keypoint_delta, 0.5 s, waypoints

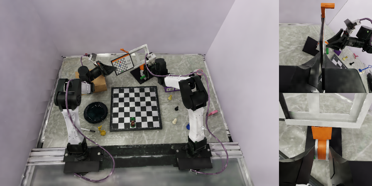R 65 867 708, -53 42 74, 81 0 59, 33. L -149 788 668, 76 -11 64, 46 -59 -66, 7. Camera 953, 2 86 52, 100 -2 0

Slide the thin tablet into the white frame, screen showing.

R500500500527500519474500480 L533503522497502504504493495
